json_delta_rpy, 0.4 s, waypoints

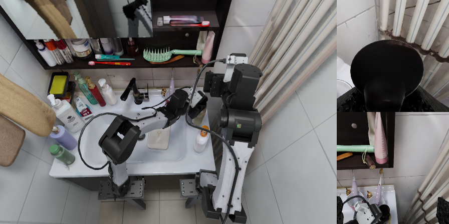R 265 -222 483, 93 -8 -37, -9 -100 0, 94. L 360 -201 175, 46 -80 -39, -86 -51 2, 44. Camera -160 -32 946, 53 -1 -85, -2 -100 -1

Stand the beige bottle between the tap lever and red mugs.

{"right": {"position": {"x": 0.1, "y": 0.1, "z": 0.1}, "rotation": {"roll": 0.0, "pitch": -0.1, "yaw": 0.1}}, "left": {"position": {"x": -8.7, "y": 111.0, "z": 14.8}, "rotation": {"roll": -0.2, "pitch": -0.8, "yaw": 24.7}, "grip": 0.37}}
